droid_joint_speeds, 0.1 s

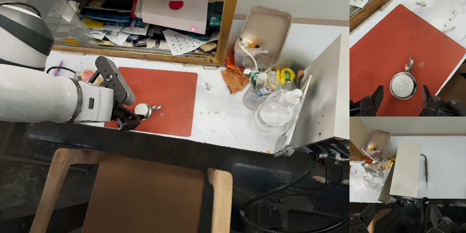R joints -2 -65 -9 -164 -5 127 -5, 343 -529 380, 47 0 -88, -2 -100 -2, 89. L joints 10 50 -57 -119 91 149 -61, 427 -8 58, 28 -31 -91, -74 -68 0, 66. Camera 269 -209 594, 27 15 -95, 17 -98 -10

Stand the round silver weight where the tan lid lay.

[0.00, 0.00, 0.00, 0.00, 0.00, 0.00, 0.00, 0.00, -0.11, 0.18, 0.12, 0.15, 0.15, 0.01, -0.05, 0.30]
